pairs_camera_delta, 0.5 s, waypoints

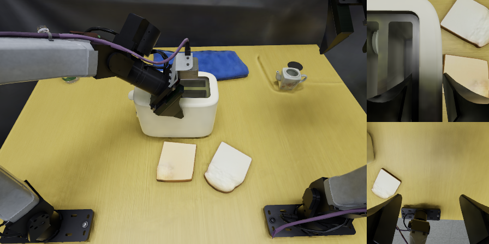R 331 -157 406, -4 16 99, 100 -4 5, 87. L -7 -38 537, 79 36 50, -1 81 -58, 39. Camera 557, 0 -58 -82

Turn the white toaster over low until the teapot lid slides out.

R: position x=+0 y=+0 z=+0 | L: position x=-1 y=+0 z=+1 rotation rx=-0.3 ry=-0.5 rz=+0.0 grip=-39
